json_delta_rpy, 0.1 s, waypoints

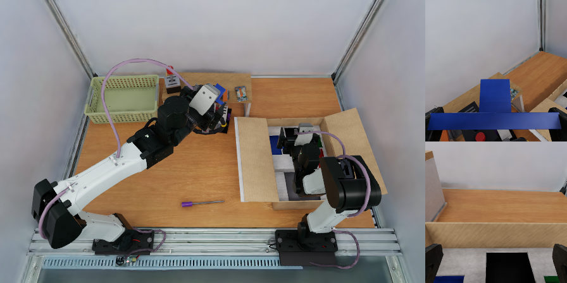R 374 -299 117, 99 -3 -17, -2 -100 3, 92. L 334 11 357, 83 -53 -19, -56 -79 -25, 84. Camera -167 3 961, 50 0 -86, 0 -100 0

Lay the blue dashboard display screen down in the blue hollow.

{"right": {"position": {"x": 0.1, "y": 0.0, "z": 0.2}}, "left": {"position": {"x": -28.1, "y": -9.8, "z": 25.6}, "rotation": {"roll": -2.7, "pitch": -11.7, "yaw": -9.1}, "grip": 0.74}}
